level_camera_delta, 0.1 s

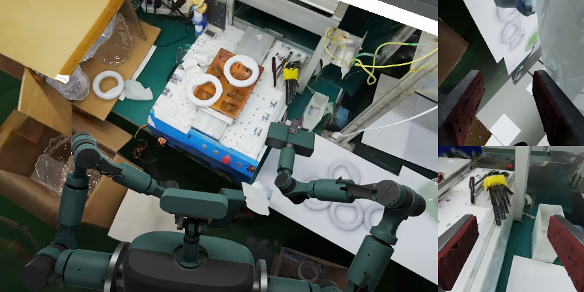R 263 1014 400, 26 40 88, 96 -1 -28, 48. L 113 1071 81, 90 44 -2, 37 -73 57, 33. Camera 1275, 0 96 28, 100 0 0

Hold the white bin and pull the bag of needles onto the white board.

R436490509497495500499 L530547514518499488485
